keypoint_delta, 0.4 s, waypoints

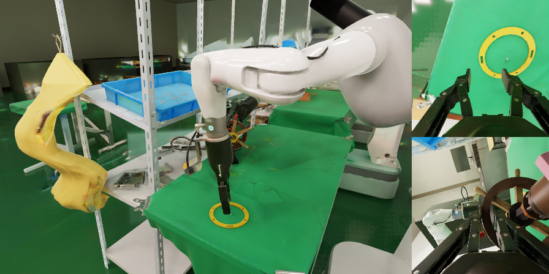R 94 317 1009, -56 20 -80, 28 96 4, 16. L 67 469 639, 15 99 4, 10 -6 99, 54. Camera 551, 0 35 94, 100 0 0

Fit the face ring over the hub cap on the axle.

R500500500505516501496485499 L501512502503502495512495485
